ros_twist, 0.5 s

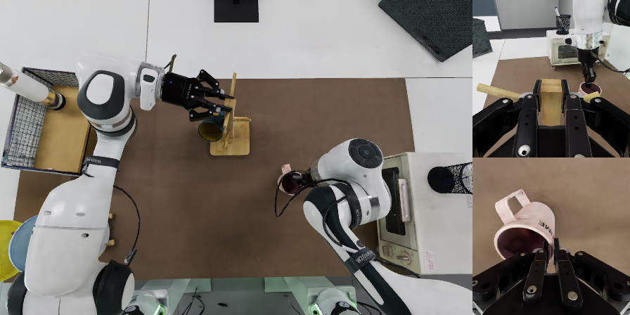R 496 -230 107, -15 9 -98, -19 -98 -6, 9. L 705 25 331, -19 -96 -21, -98 19 1, 25. Camera 479 12 882, 15 -1 -99, -2 -100 1

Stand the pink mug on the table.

right_twist: {linear: {x: -0.002, y: 0.000, z: -0.026}, angular: {x: 0.00, y: 0.01, z: -0.01}}
right_gripper: {position: 0.000}
left_twist: {linear: {x: 0.000, y: 0.000, z: 0.000}, angular: {x: 0.00, y: 0.00, z: 0.00}}
left_gripper: {position: 0.000}
